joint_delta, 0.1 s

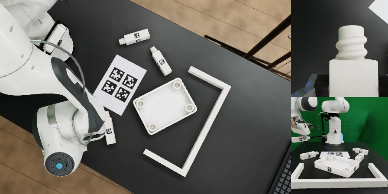R joints -22 5 -23 -150 6 134 45, 248 -248 122, -24 29 -93, 79 62 -1, 31. Camera 479 -200 1058, -7 16 -98, 91 42 1

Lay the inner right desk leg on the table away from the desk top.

R497512498498507513489496
